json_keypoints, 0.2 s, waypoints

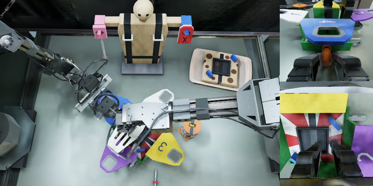R 2 49 38, 0 0 -100, -78 62 0, 15. L 90 114 24, -59 -72 -35, -78 63 1, 21. Camera -176 27 808, 40 0 -92, 2 -100 0
{"right": {"points": [1.9, 48.9, 158.1, 16.2, 38.4, 38.1, -11.5, 60.5, 38.1]}, "left": {"points": [161.1, 201.0, 66.3, 74.3, 126.9, 24.1, 105.9, 101.3, 23.7]}}

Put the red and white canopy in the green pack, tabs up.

{"right": {"points": [-0.5, 48.6, 153.3, 13.9, 37.6, 33.4, -14.1, 59.7, 33.3]}, "left": {"points": [151.1, 189.7, 64.6, 70.5, 110.5, 23.0, 85.9, 97.6, 22.6]}}
